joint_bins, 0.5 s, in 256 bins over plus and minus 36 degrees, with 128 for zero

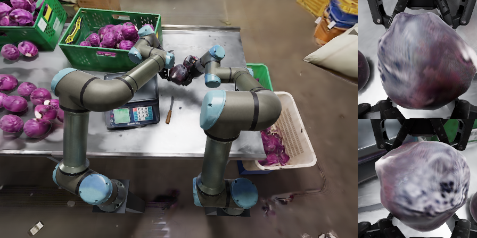R joints 88 -66 98 -134 -60 112, 656 -59 132, 19 49 -85, 93 -36 0, 74. L joints 67 -51 71 -112 -117 -92, 685 22 129, -16 -42 -89, -93 36 0, 75. Camera -118 -44 1032, 48 1 -87, 3 -100 0

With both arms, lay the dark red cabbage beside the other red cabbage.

122 133 134 116 127 130 215 124 139 119 127 128 132 216
